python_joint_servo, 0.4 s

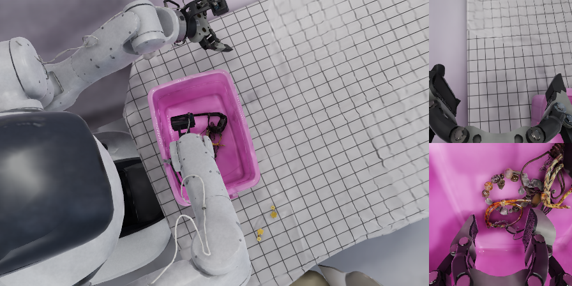R joints 4 -97 -46 -84 3 8 43, 291 48 28, 4 7 -100, 100 -7 3, 66. L joints 89 -83 -103 -124 76 -4 -64, 458 335 245, 81 4 -59, 5 -100 0, 121. Camera 294 -64 1237, 5 11 -99, 96 -29 2
right.servo_j([0.067, -1.690, -0.798, -1.473, 0.054, 0.141, 0.744])
right.gripper.move(0.066)
left.servo_j([1.551, -1.440, -1.795, -2.166, 1.331, -0.073, -1.114])
left.gripper.move(0.121)

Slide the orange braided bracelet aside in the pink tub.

right.servo_j([0.066, -1.681, -0.797, -1.472, 0.055, 0.141, 0.746])
right.gripper.move(0.067)
